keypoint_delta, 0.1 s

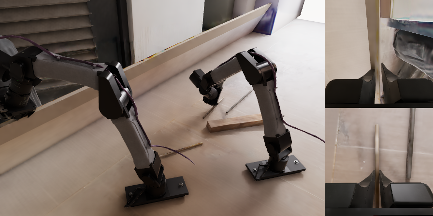R 271 723 1080, 48 63 61, 81 -5 -58, 9. L -458 498 652, -51 86 -1, -69 -41 59, 10. Camera 746, 0 57 82, 100 0 0

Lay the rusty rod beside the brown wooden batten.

R506492501512490502497492512 L496509500510507491497498503
